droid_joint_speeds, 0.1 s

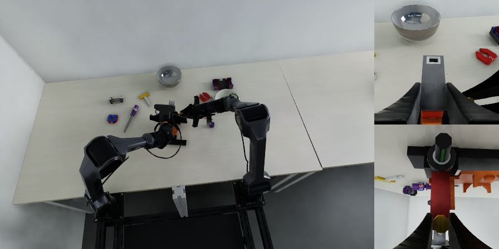R joints 11 122 -66 83 57 45, 386 -50 98, 15 86 -49, -99 16 -2, 15. L joints -56 109 -59 -81 -38 52, 383 10 143, 85 -15 -51, -17 -99 0, 26. Camera -156 -33 998, 47 -3 -88, -9 -100 -1

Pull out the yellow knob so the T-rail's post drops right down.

[0.00, 0.00, 0.00, 0.00, 0.00, 0.00, 0.99, 0.00, 0.07, 0.03, 0.12, -0.02, -0.15, 1.00]
